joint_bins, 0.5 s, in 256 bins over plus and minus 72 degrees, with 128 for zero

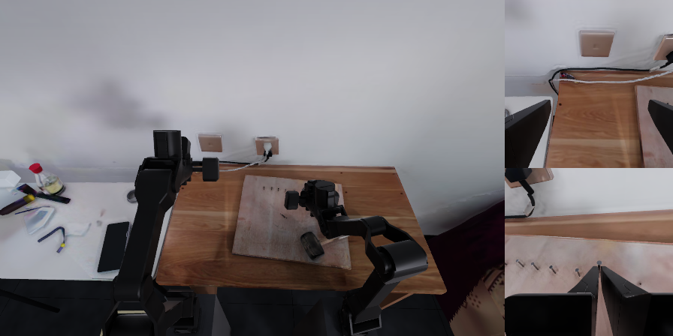R joints 13 97 33 34 0 11, 411 -134 57, 84 20 -50, 14 -98 -16, 1. L joints 1 69 73 -45 1 0, 348 235 276, 75 0 -66, 0 -100 0, 86. Camera -118 47 838, 63 1 -77, 2 -100 0

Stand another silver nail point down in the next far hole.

126 140 124 149 127 115 0 128 128 128 128 128 128 255
